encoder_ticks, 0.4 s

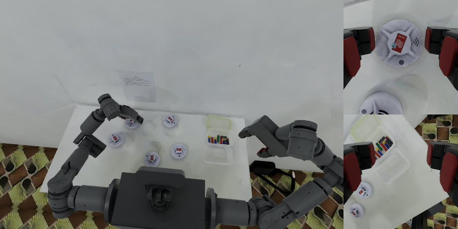R joints 33 42 40 -108 -57 -133 -60, 346 -423 286, 30 0 -95, -65 -73 -21, 106. L joints -144 -86 130 -99 -33 117 -38, 572 272 38, 32 -11 -94, -29 -96 1, 106. Camera -135 -40 1271, 53 4 -85, 9 -100 1
2421,2528,2506,823,1402,537,1362,106,414,1069,3529,924,1675,3377,1616,106

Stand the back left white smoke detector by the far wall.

2421,2528,2506,823,1402,537,1362,106,418,1068,3531,927,1680,3375,1612,106
